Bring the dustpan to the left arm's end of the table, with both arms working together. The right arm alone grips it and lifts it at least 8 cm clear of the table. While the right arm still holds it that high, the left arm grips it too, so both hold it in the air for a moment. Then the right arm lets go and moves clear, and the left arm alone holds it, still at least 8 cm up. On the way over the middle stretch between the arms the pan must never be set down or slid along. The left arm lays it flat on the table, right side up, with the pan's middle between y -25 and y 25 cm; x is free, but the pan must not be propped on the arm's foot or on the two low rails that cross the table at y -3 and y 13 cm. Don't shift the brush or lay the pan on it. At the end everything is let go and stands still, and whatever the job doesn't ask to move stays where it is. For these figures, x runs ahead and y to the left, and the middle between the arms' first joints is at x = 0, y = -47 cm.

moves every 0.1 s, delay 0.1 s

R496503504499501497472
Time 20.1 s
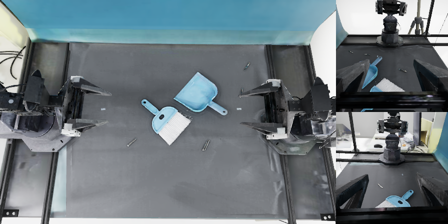C574 R550630288400501498498495600068 L466631289600505499499498400067

R491505507499503493472
R482510517497507485483
R475513525496510480500
R471520534494512474500
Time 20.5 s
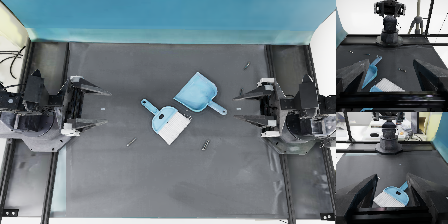C574 R547635291401515502502497600041 L466631289600505499499498400067

R471524539492514471500
R475528541489514470500
R479529542488515470500
R485530542487515471500
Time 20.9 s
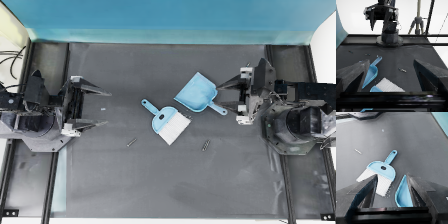C574 R537647304416552514518502598041 L466631289600505499499498400067

R489530542486514471500
R495530542485515471500
R499530541483515472500
R504530539482515472500
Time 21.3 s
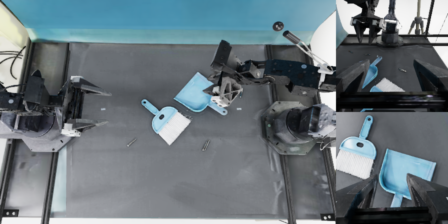C574 R534661318446583515537508592041 L466631289600505499499498400067

R507528538481515473500
R511526535480514474500
R514524534480514475500
R515519529481513479500
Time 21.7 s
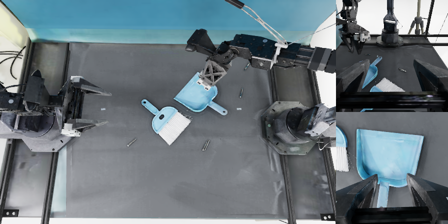C574 R538675331482598498556511582041 L466631289600505499499498400067

R515515526482512482500
R513509520485510486500
R511504517487508489500
R507499512492505493500
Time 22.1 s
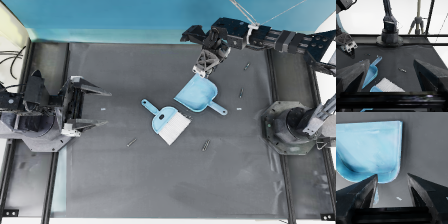C574 R543683339506597477569513571041 L466631289600505499499498400067

R505496509495504496500
R501492506498503500500
R499490503
R498488503
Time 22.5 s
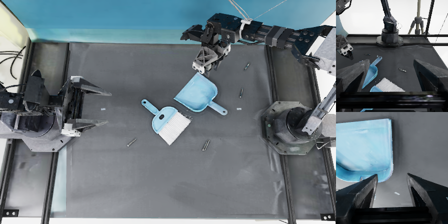C574 R545686341511595470573513567041 L466631289600505499499498400067

R498489503
R498489503
R498488503
R499489502
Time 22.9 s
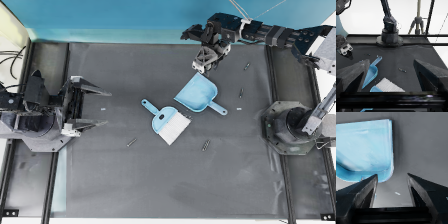C574 R545685341511595469573513567041 L466631289600505499499498400067

R499490503
R499493502
R499495500
R499497500
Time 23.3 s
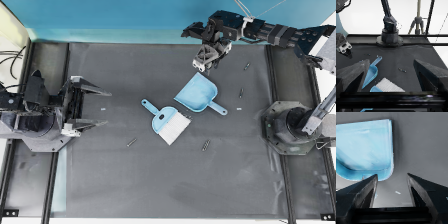C574 R545684341510595470573514567041 L466631289600505499499498400067

hold
hold
hold
R501505498
R503510496
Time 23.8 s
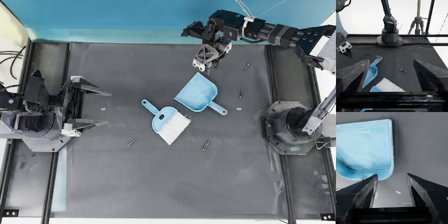C574 R545683342509595471573514566041 L466631289600505499499498400067

R506522492
R508532487
R508536486
R507535487
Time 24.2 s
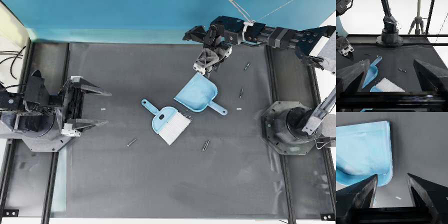C574 R546689340507596472574514565041 L466631289600505499499498400067

R506533486498498498500
R505530487498497497500
R505524489498497497500
R505520490498498497500
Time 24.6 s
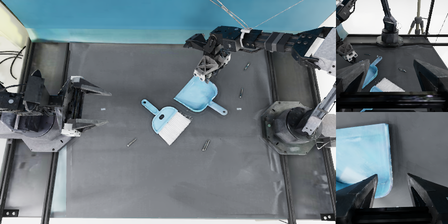C574 R547696338507596472575514565041 L466631289600505499499498400067

R505515492498498498500
R505512493498498498500
R504510493498498497500
R504510493498498497500
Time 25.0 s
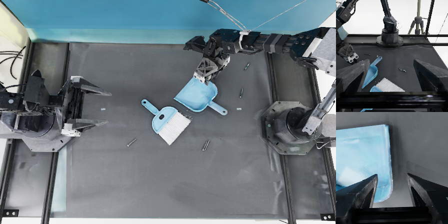C574 R547698337507596473574514566041 L466631289600505499499498400067

R504510493498498497500
R503507495
R503504497
R502502499
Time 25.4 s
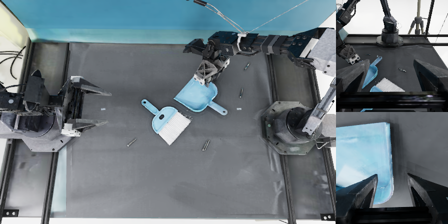C574 R547700336509595471574513566041 L466631289600505499499498400067

hold
hold
hold
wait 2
R500500500500500500460
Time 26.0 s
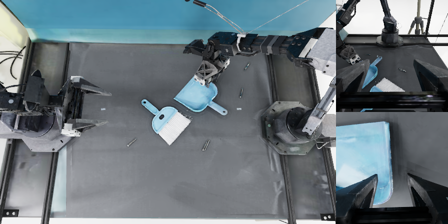C574 R548701336510595471573513567041 L466631289600505499499498400067

R500500500500500500460
R500500500500500500474
R500500500500500500494
hold
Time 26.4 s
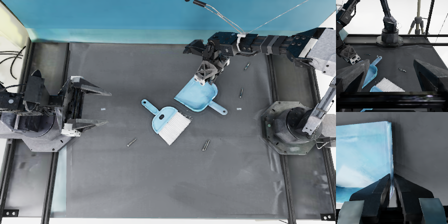C574 R548701336510595471573513567002 L466631289600505499499498400067

hold
hold
R499493500 L503501501498500503488
R499485500500501500499 L507501501497499505488
R493467501500506501499 L515503504494498511493
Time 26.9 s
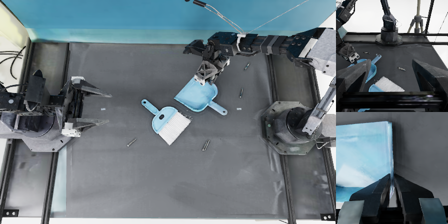C574 R548700335510595470573513567002 L466632289600508499499496400060

R485450504501510502499 L521504506491496516500
R471438507502520503499 L526508511487493523500
R461433507502527503499 L529510515485490527500
R455439507502533503499 L527512520484485528500
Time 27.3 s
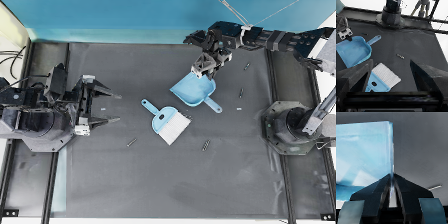C574 R543687336507595468585511552002 L474636291595531501507483402056

R451445507502536503499 L525512523486483528500
R449456508502539503499 L520512527488481528500
R449466508502540503499 L516510529489479527500
R452478507501537502499 L511508531490476526500
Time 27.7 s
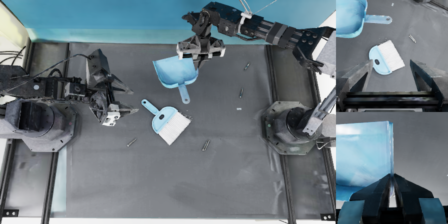C574 R527671339493595471599510507002 L482643299576564511536471411056

R455484507501534503499 L508507532491474526500
R463489506502528503499 L505505533493472524500
R469491506502523503499 L501504534495471523500
R478492505502516502499 L499500530497473519500
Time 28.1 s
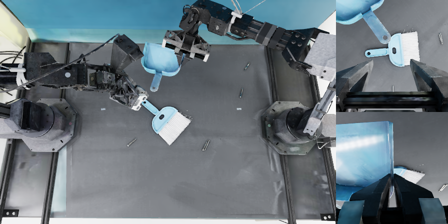C574 R513668340483596477594509467002 L484649310545587521572479433056

R484493505502511502499 L497498527498475517500
R490493504502506503499 L496495522500480513500
R494493504501502503499 L496494518500483510500
R496493503 L497493514501488506500
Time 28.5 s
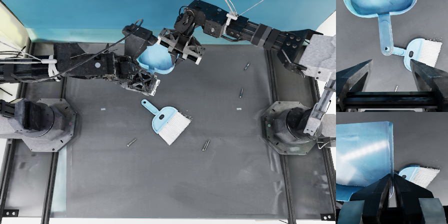C574 R509668341480596481589509455002 L483651318518595527591495458056

R497493503 L497492511501491504500
R497492503 L498492507501495501500
R497493503 L499491505
R497494502 L499491504
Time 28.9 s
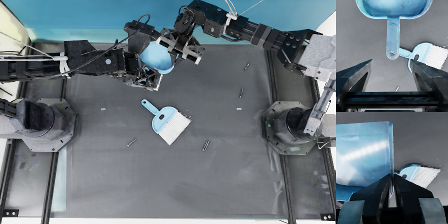C574 R509668341480596480589510455002 L483652320509596528594501466056

R498495502 L499491504
R499496502 L500491503
R500497501 L500491503
R500498501 L499492503
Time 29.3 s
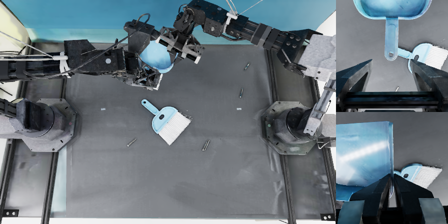C574 R508667341479596481589511455002 L483651320509595528594501467056

L499494502
L499495501
L500496501
hold
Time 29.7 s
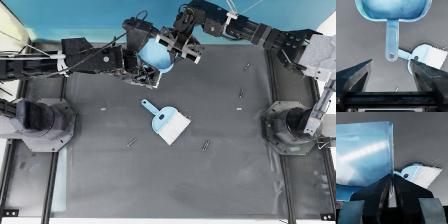C574 R508667341479596481589511455002 L482650321510595529594500467056

hold
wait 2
L500505500
L501510501500501499500
L501523502
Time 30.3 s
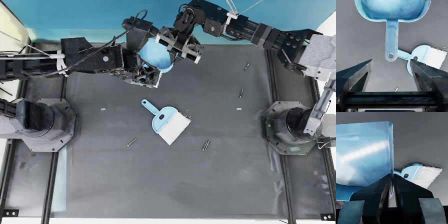C574 R508667341479596481589511455002 L483650321511595529594499467056

L500536502499501499500
L500539504
L500540505499501500500
L500536505
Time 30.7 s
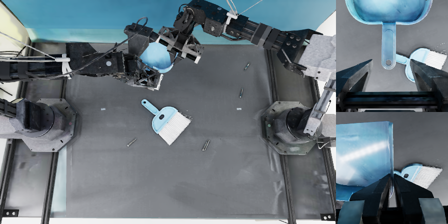C574 R508667341478596481589511455002 L484658323515594529594495466056

L500532505
L499524503
L498520501
L497515501
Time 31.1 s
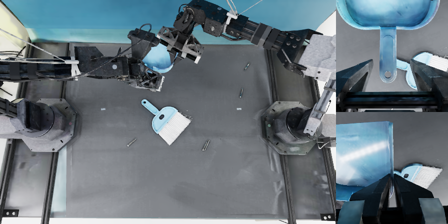C574 R508667341478596481589511455002 L485665324516594529594495466056

L496513499
L496511499
L495510499
L496509499499500502460
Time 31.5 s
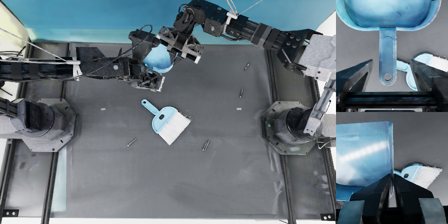C574 R508667341478596481589511455002 L485666325516594529594495466056

L496509498499500502460
L497508499499500502460
L499504499499500501476
L499504498499501501478
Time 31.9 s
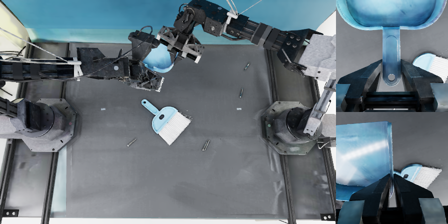C574 R508667341479596481589511455002 L485667325515595529594496466023

L499503498500500501478
L499502498500501501478
hold
hold
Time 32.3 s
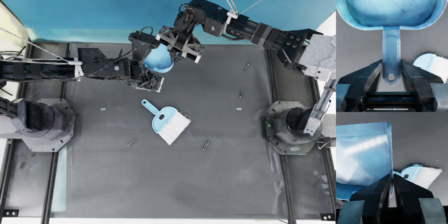C574 R508667342478596481589511455002 L484668325514595528594496466023

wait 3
R502495500500500499534
R504489501500500500534
R510478501501500500524 L501498500
R517472501501500499506 L502498501
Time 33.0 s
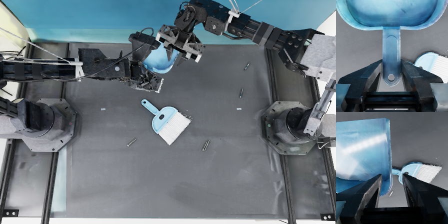C574 R508665341478596481589511455028 L484669325513595528594497466023

R532469497 L502498500
R544470493 L502498500
R552480487 L497498500
R554490483 L492498501500499499490
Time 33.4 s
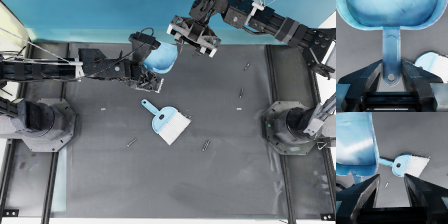C574 R519651338476595482588513455034 L484669324513595528594497466023

R548500484 L480497502500497500490
R541506485 L470497503500496500490
R530509490 L456498505500494500490
R521510493 L446500508500493500490
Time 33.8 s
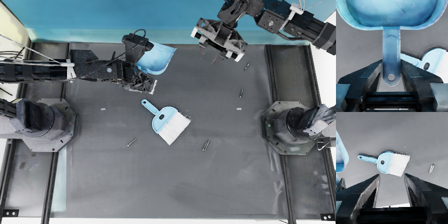C574 R534646332476596483588514455034 L477669323512595528594498466023

R512511498 L438504510500491501490
R507511500498499497500 L435509509501491501490
R504511502498499497500 L436518508501492502490
R503511502499499497500 L438525507500492502490
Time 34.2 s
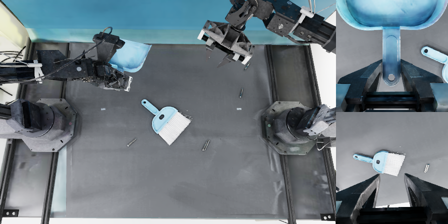C574 R537646331476595483588514455034 L456671325508595529597499474023

R503511502499499497500 L449533506500493501490
R503511502499499497500 L457539506500494501490
R502509502 L470541504500496501490
R501508502 L478541503500497501490
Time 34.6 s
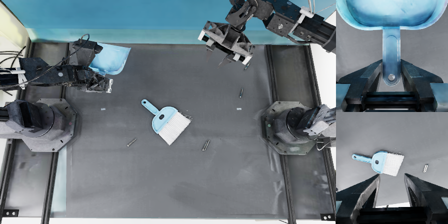C574 R538647331477596482588513455034 L439682327506595529598500480023

R501506501 L486537502500497501490
R500504500 L490533502499498502490
R500502500 L493527502
L494523501
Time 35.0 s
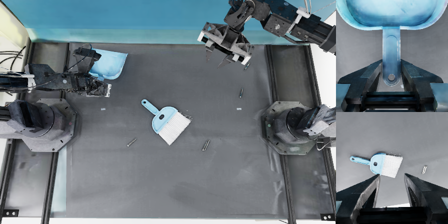C574 R538649331478596481589512455034 L435694327505595530598500481023

L495517501
L495513500
L494508500
L494506500
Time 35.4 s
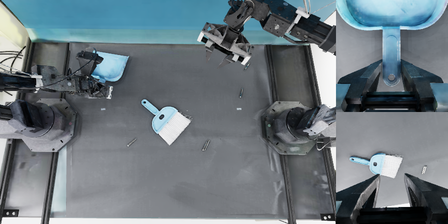C574 R538649331478596481589511455034 L435698327505595529598501481023

L494505500
L495504501
L495503501
L495503501
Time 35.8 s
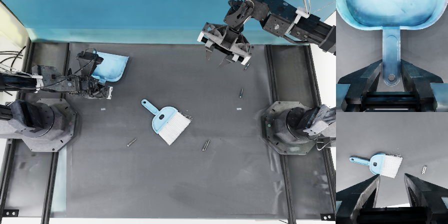C574 R538649331478596481589511455034 L435699327505595529598501480023

L496503500
L497502500
hold
hold
